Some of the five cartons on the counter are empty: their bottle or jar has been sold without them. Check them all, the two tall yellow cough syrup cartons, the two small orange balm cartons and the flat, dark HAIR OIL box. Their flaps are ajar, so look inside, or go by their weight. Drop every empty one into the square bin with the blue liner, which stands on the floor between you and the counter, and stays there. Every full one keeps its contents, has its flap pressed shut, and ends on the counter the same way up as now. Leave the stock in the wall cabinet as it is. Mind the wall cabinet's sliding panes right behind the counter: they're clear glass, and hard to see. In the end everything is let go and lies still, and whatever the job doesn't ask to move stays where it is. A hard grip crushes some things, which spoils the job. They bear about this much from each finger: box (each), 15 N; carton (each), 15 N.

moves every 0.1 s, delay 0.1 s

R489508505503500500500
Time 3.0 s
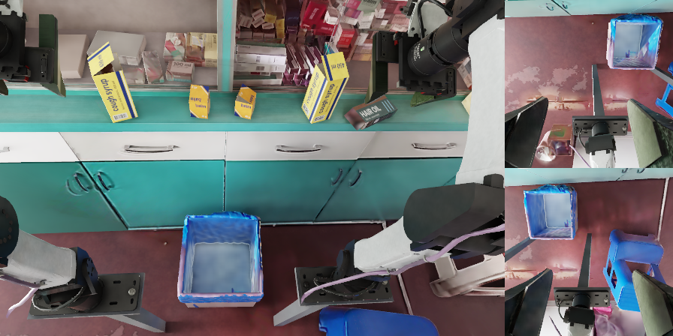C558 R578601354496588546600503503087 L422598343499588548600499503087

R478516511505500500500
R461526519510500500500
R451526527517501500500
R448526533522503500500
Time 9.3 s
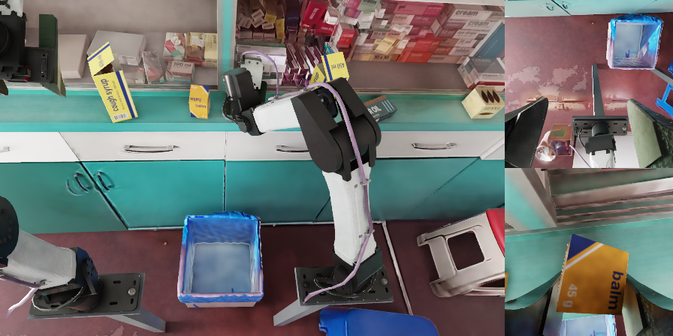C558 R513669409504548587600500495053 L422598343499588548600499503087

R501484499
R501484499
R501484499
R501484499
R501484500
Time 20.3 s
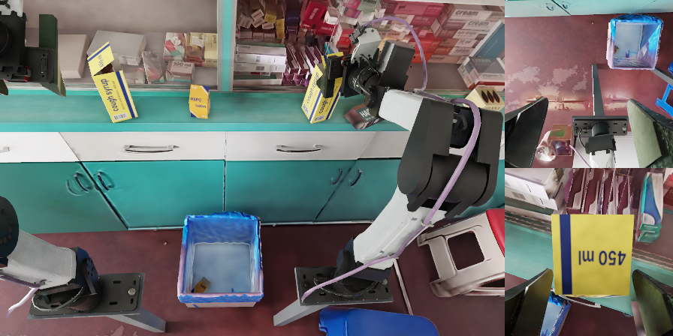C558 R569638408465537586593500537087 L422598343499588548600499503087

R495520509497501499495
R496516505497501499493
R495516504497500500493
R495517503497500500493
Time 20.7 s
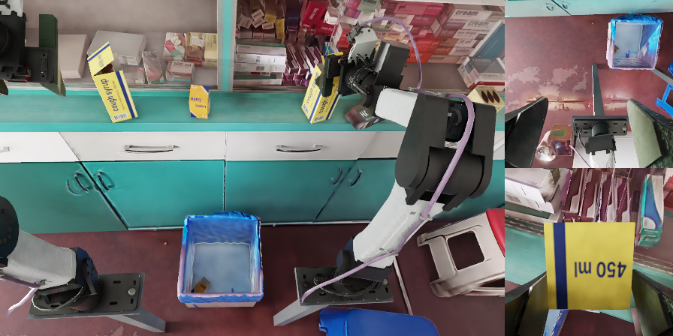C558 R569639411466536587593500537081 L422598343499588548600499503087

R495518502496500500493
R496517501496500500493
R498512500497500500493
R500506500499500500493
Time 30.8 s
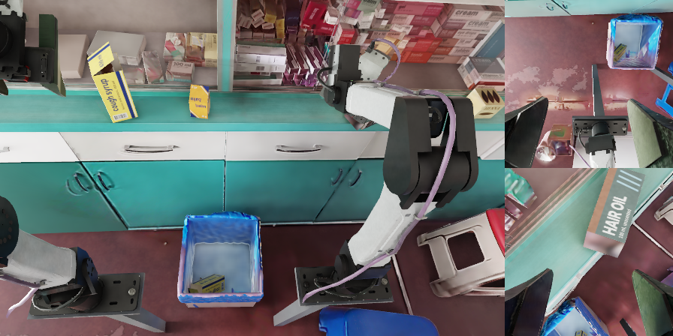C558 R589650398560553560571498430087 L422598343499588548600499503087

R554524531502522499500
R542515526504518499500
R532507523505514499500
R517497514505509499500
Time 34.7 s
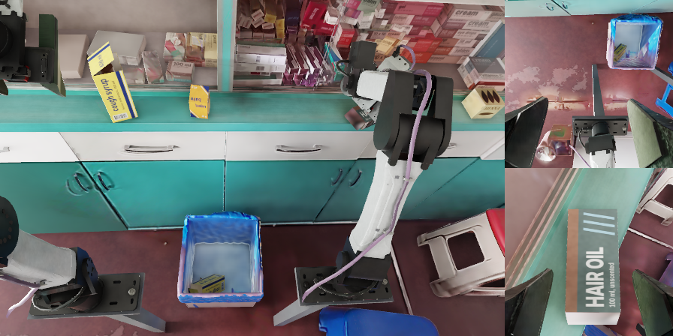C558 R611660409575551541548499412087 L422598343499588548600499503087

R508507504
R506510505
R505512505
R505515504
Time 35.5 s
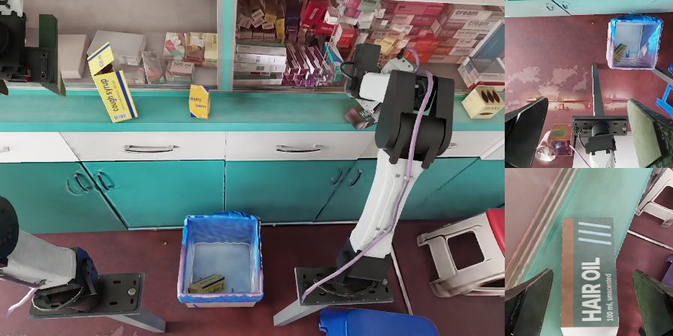C558 R614662410577550541547500412087 L422598343499588548600499503087

R503518503498498501500
R503518503498498501500
R504518503
R504518503
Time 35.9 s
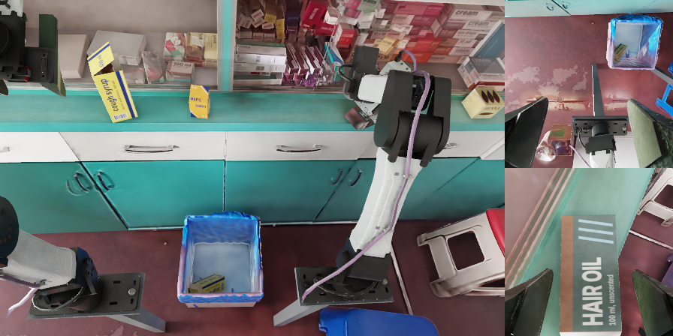C558 R614664410577550540547500412087 L422598343499588548600499503087

R503519503498497501500
R503520503498497501500
R502520502498497501500
R502521502498497501500
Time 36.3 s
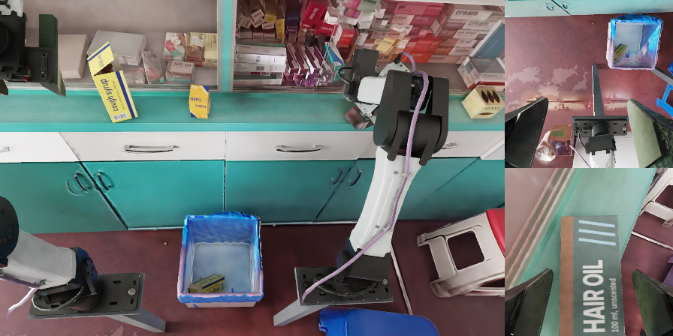C558 R615666411577550541546500411087 L422598343499588548600499503087

R503522501498497501500
R502522500497497501500
R502521499497497501495
R501519498496497502495
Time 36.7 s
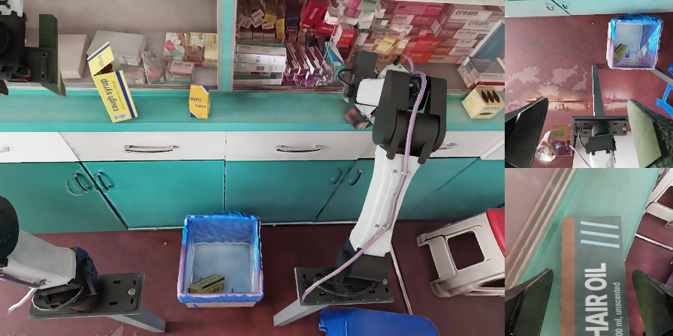C558 R616668412577549541547501411086 L422598343499588548600499503087

R501518498496497502493
R501517497496497502493
R500517497496497502493
R500517498496497502493
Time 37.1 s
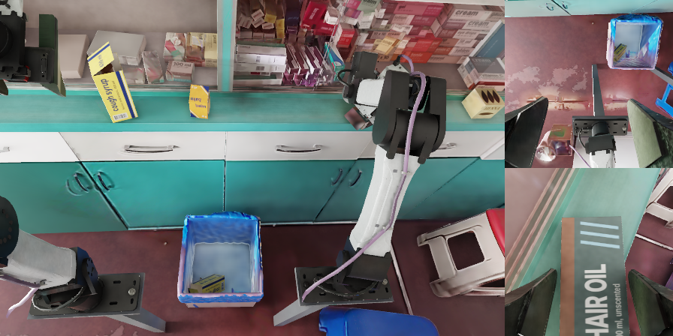C558 R616668412577549541547501411077 L422598343499588548600499503087

R500516498497498501493
R499511498498498501493
R499505498499499501493
R499502498500499500493
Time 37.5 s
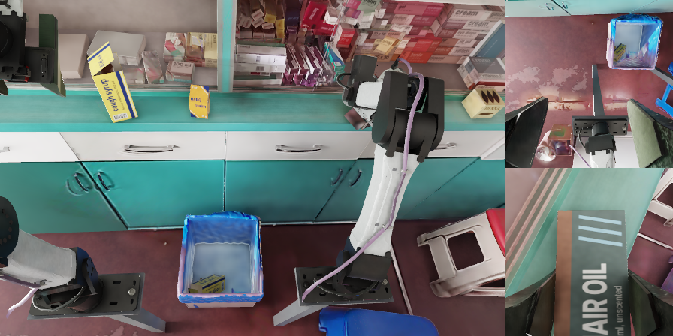C558 R616672412576551541548499412067 L422598343499588548600499503087

R500501498500500500493
R500500498500500500493
R500500498499500500495
R500501498499500500495
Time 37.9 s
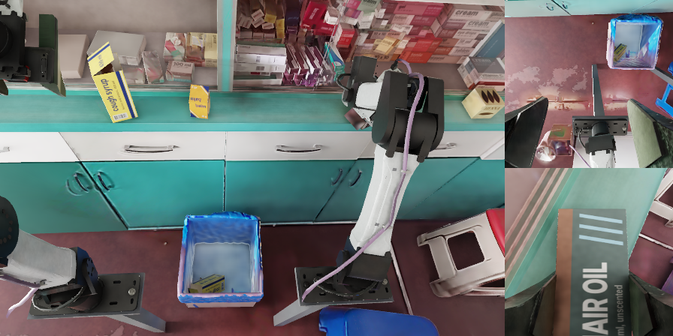C558 R616672412575551542549500413064 L422598343499588548600499503087

R500498498499500500506
R500494498
R500492498
R500492498
R500489498
R500486498
R500483498
R500483498
R500483498
R500483498
R500483498
R500484500
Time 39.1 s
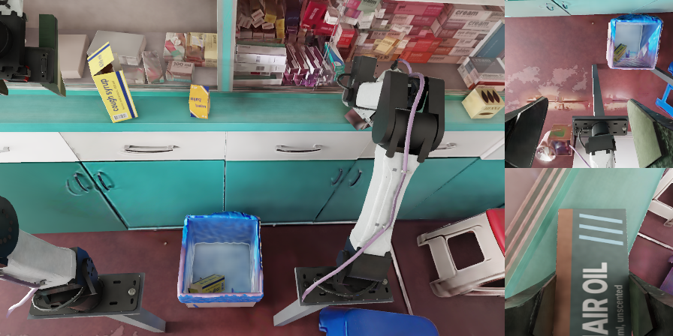C558 R616672411575551541549499413064 L422598343499588548600499503087

R500485503
R501486506503501500500
R501488507504501499500
R501492506504500500500
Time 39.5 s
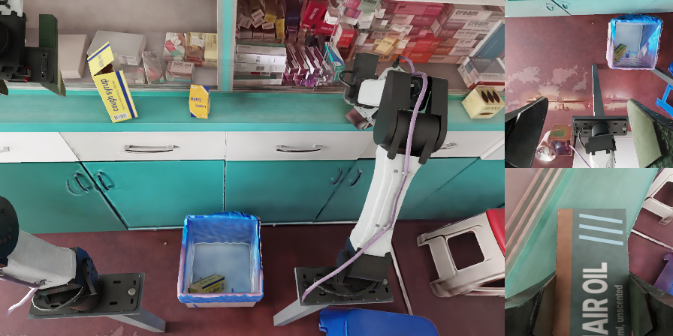C558 R616670410575553540549497413064 L422598343499588548600499503087

R500496503
R500499502
hold
hold
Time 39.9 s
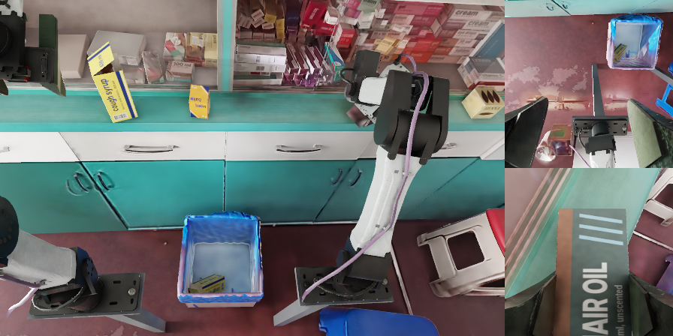C558 R616668411575552541549498413064 L422598343499588548600499503087

hold
hold
hold
R500502499
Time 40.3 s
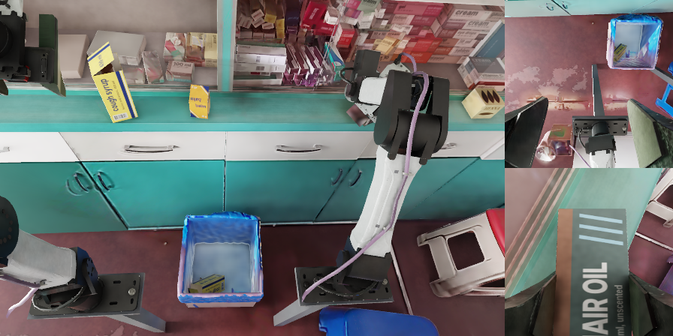C558 R616667412575551542549499413064 L422598343499588548600499503087

R500503498
R500503498
R500503498
R500502498
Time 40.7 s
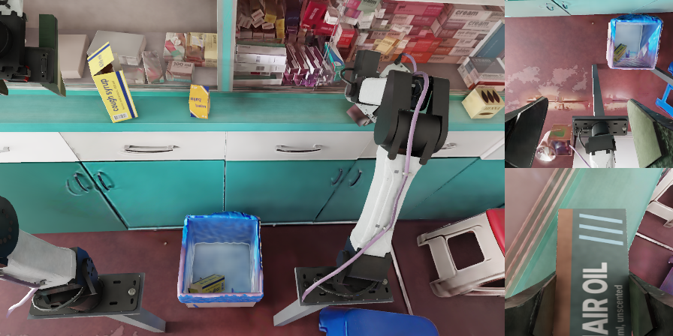C558 R616668412575551542549500413064 L422598343499588548600499503087

hold
hold
hold
hold
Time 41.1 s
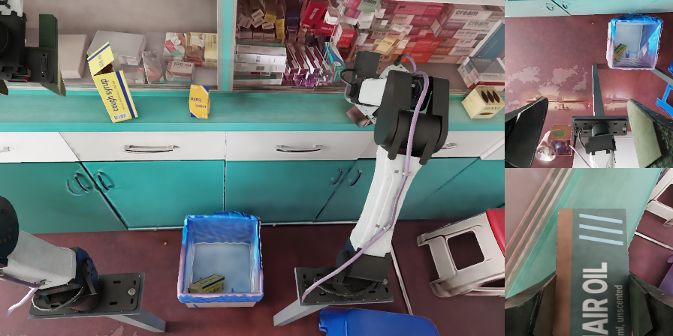C558 R616668411575552542549499413064 L422598343499588548600499503087

R496498485499499500500
R493498470498497500500
R487495447497494500500
R484491438498491500500
R477491433498488500500
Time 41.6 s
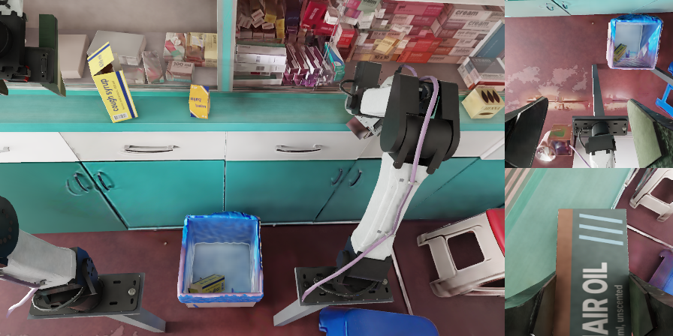C558 R613669397573554541551496414064 L422598343499588548600499503087

R472493436499487500500
R459503446498486500500
R446512453497485501500
R431521466496484501500
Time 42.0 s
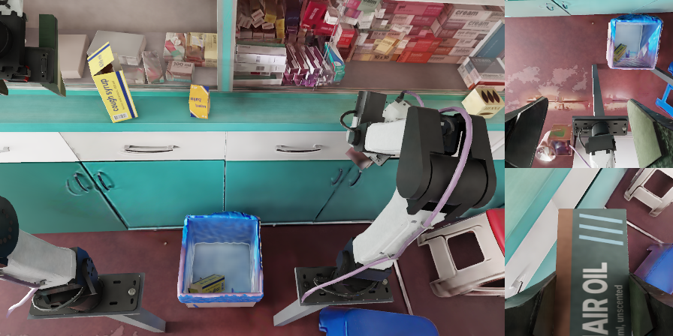C558 R605667373568556547560494420064 L422598343499588548600499503087

R426527471495486501500
R427529474496490501500
R431531470495494500500
R436535464493497498500
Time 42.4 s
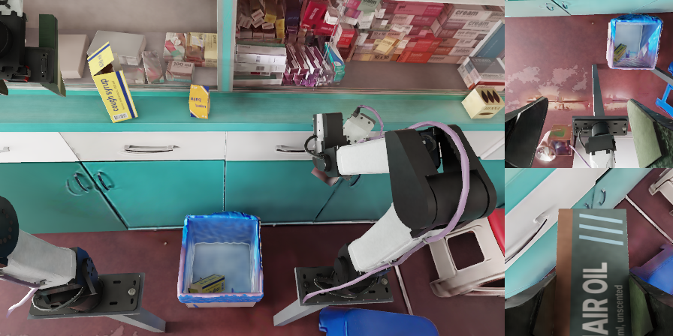C558 R577673366554559560576496436064 L422598343499588548600499503087

R440540459491498496500
R442540459491498495500
R441534464494498495500
R441531467495498495500
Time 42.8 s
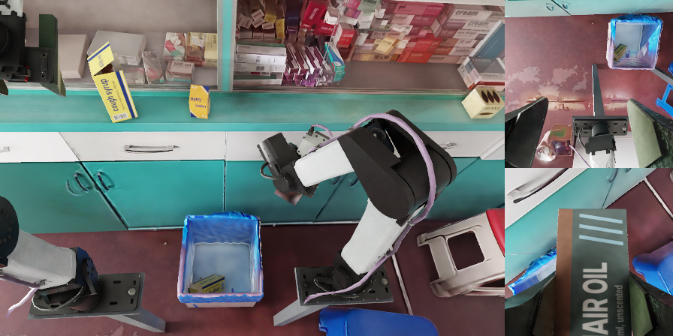C558 R555683357546564561583494445064 L422598343499588548600499503087

R442531466495497494500
R446533464495497492500
R448533463494496491500
R451537463494495491500
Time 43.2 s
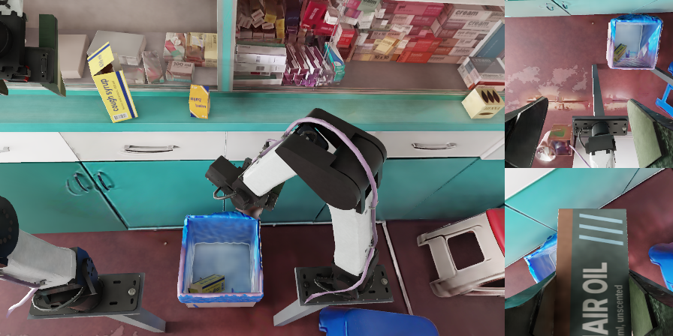C558 R524693349535568564589497454064 L422598343499588548600499503087

R453540463493494490500
R467557466492493490500
R479571470491491489500
R501582477491491489500
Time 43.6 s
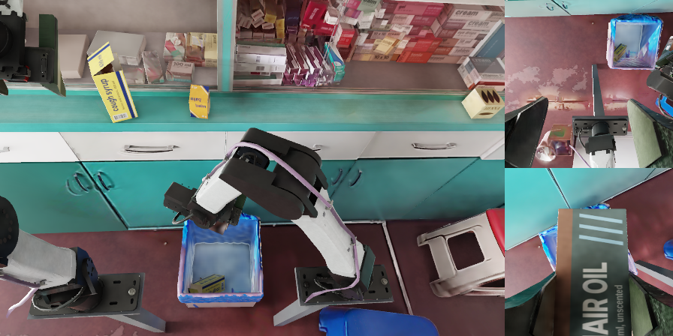C558 R502705341528570565593497463064 L422598343499588548600499503087

R508586485493491492500
R508571490495491494500
R504557494496491495500
R502536496497493496514
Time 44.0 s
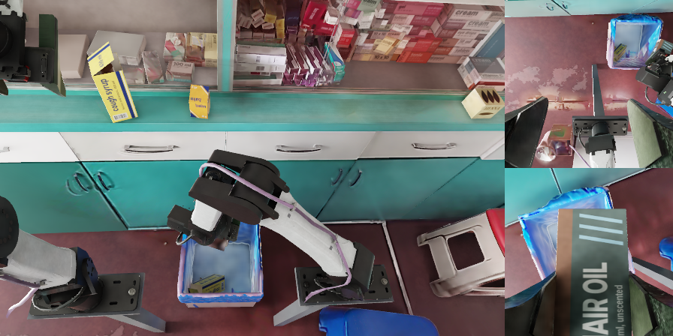C558 R503728337527573562595490470064 L422598343499588548600499503087

R503523496498495496500
R509517494498496494520
R513516492497497492511
R516516491497498491506
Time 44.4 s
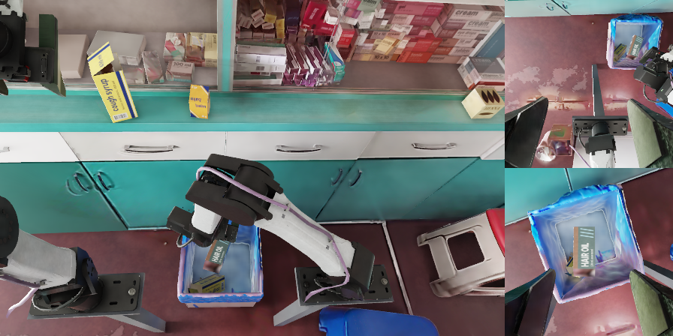C558 R499731338522574564596495473081 L422598343499588548600499503087

R517517490497498490500
R519517490497498490500
R521515491497498490500
R518508492497499492500
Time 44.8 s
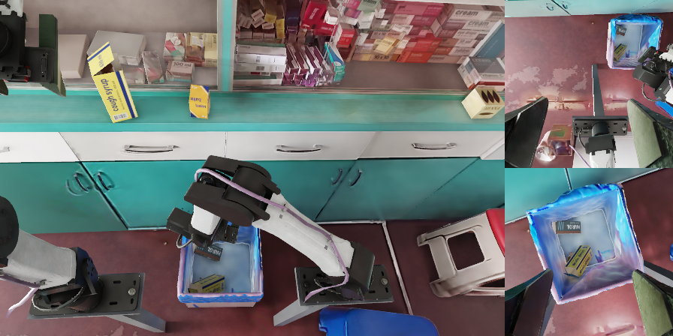C558 R499733338522574564596494474087 L422598343499588548600499503087

R511503495498499494500
R506500497499499496500
R503500498
hold
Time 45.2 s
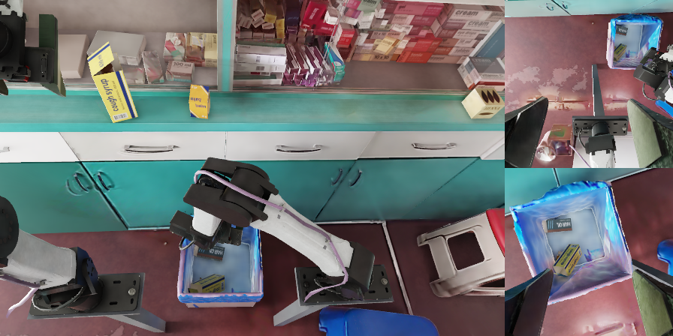C558 R503735337526574562596487475087 L422598343499588548600499503087

hold
hold
hold
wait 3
R509488505 L504508512506497501460
